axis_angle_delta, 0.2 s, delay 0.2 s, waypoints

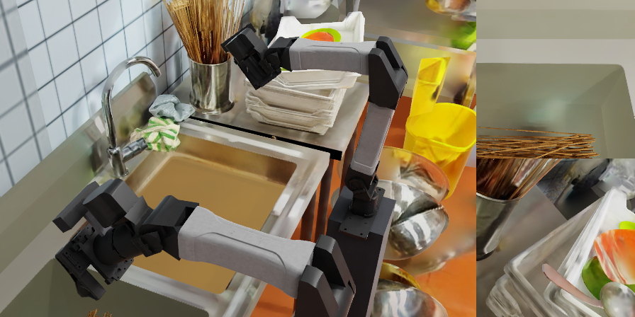R 334 -445 501, 39 -82 -41, -64 -56 53, 30. L 338 311 497, 76 1 -65, 2 -100 0, 72. Camera -166 816 1287, 33 -71 -62, -91 -42 0

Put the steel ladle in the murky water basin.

right position: 2.2 -1.9 0.0; rotation: -0.65 0.63 0.43 24.0; gripper: 3.0
left position: 0.0 0.0 0.0; rotation: -0.05 0.99 0.16 0.1
